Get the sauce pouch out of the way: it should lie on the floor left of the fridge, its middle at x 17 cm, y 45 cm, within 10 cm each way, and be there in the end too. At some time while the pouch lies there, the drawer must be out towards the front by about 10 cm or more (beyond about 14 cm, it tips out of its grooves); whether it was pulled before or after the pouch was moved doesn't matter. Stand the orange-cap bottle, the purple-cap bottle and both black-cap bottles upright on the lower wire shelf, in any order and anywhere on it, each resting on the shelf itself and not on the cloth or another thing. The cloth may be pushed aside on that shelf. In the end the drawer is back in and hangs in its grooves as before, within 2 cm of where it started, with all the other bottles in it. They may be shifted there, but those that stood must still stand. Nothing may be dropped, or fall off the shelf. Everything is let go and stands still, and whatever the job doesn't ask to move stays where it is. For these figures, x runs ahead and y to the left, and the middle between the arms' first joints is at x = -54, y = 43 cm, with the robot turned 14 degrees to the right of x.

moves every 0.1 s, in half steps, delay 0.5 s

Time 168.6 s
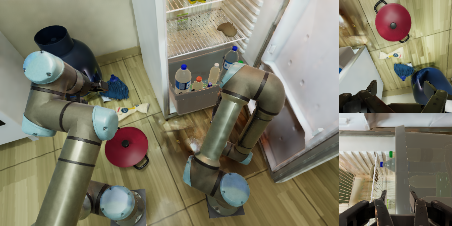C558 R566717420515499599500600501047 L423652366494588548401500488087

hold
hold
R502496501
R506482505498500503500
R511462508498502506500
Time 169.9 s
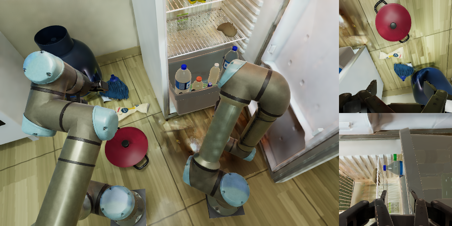C558 R569707421518505598494600496047 L423652366494588548401500488087

R490438450493508510500
R489452452494506508500
R490462454495506506500
R491474463498506506500
R494484475
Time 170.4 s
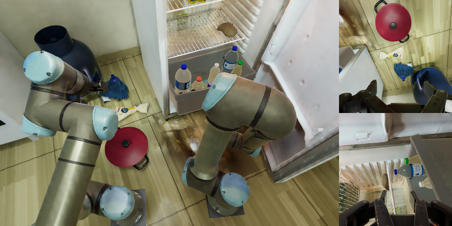C558 R570688416524513596483598491047 L423652366494588548401500488087

R496494489
hold
hold
hold
hold
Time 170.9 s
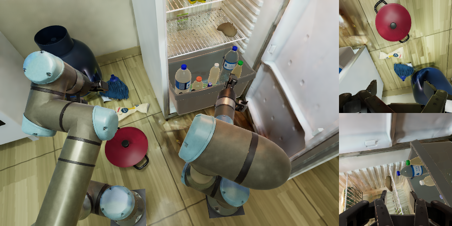C558 R568679406528519594477597488047 L423652366494588548401500488087

L508498506501502498500
L525492524505508496500
L555484550509516492500
L585474573515526487500
L616464588521534483500
L640454597527540481500
L663446599530546480500
L678438593533550477500
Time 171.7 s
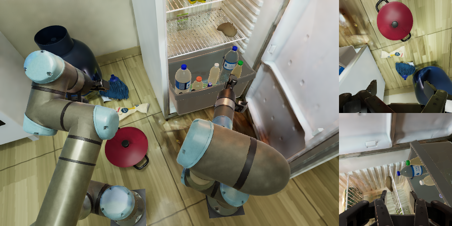C558 R568678405528519594477596488047 L424652367496587549401501490087

L691434583534556478500
L697430565537558478500
L697430545540558477500
L691432523540556477500
L680436504540554480500
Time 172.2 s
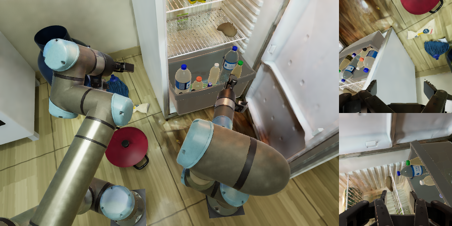C558 R568678405528519594477596488047 L455642389526574562404515522087

L664442489539552482500
L644452476536548482500
L619462470532542484500
L595470467527532488500
L569478472520524493500
